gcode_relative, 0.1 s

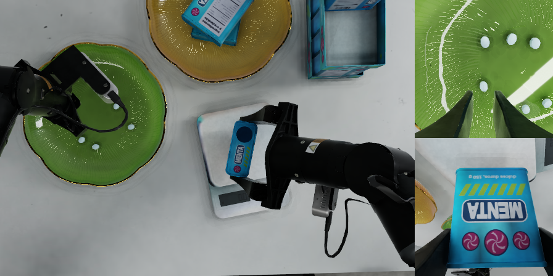R 271 -69 134, 12 62 -77, -98 21 2, 79. L 362 222 48, 1 -3 -100, -76 -65 1, 19. Camera 288 -29 805, 0 2 -100, -4 -100 -2

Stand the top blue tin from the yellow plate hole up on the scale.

T1 G91 G1 X-0.3 Y0.1 Z-1.3 A-0.2 B-0.1 C-0.1 S73.9
T2 G91 G1 X0.0 Y0.0 Z0.0 A0.0 B0.0 C0.0 S19.5
